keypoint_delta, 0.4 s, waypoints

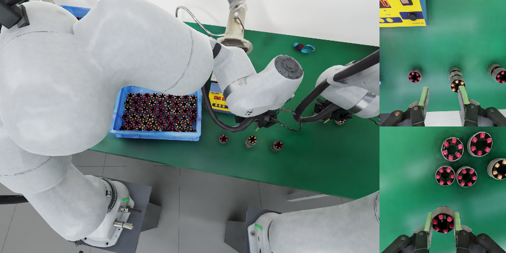R 540 762 375, 0 100 1, 89 0 -46, 34. L 219 701 311, 0 100 3, 98 0 -19, 50. Camera 831, 0 91 40, 100 0 0

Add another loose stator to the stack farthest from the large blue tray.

R358460409527500477470500516 L356447581474501471494496500
